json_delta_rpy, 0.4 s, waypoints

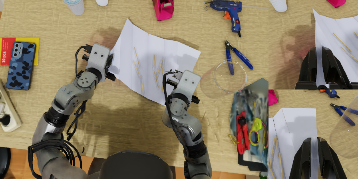R 336 -135 93, 80 -29 -53, -31 -95 5, 9. L 370 125 88, 77 -26 -59, -29 -96 4, 9. Camera 149 32 844, 16 0 -99, 14 -99 2

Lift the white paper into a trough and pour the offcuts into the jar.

{"right": {"position": {"x": 13.6, "y": 2.8, "z": 20.6}, "rotation": {"roll": -0.6, "pitch": 0.1, "yaw": 1.8}, "grip": 0.00}, "left": {"position": {"x": 9.7, "y": -17.8, "z": 23.5}, "rotation": {"roll": -2.0, "pitch": -0.7, "yaw": 1.6}, "grip": 0.00}}
